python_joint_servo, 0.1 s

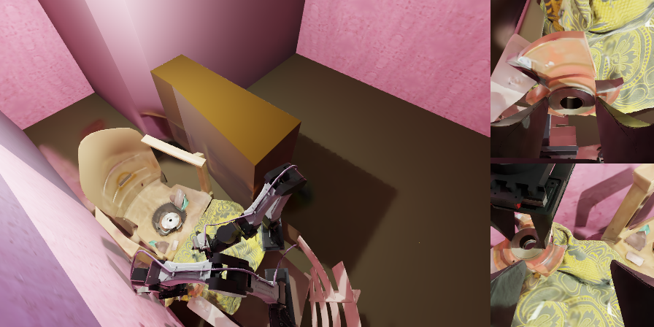R joints 33 73 18 37 12 3, 314 9 331, 90 32 -29, 34 -94 1, 87. L joints -7 121 95 -65 4 -13, 356 85 280, -3 -6 -100, 9 -99 5, 49. Camera 136 265 1327, -3 -58 -82, -100 5 0
right.servo_j([0.569, 1.268, 0.313, 0.653, 0.215, 0.057])
right.gripper.move(0.087)
left.servo_j([-0.130, 2.108, 1.650, -1.132, 0.061, -0.223])
left.gripper.move(0.049)

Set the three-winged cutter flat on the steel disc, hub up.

right.servo_j([0.618, 1.307, 0.332, 0.668, 0.291, 0.091])
left.servo_j([-0.155, 2.106, 1.759, -1.199, 0.014, -0.369])
left.gripper.move(0.020)
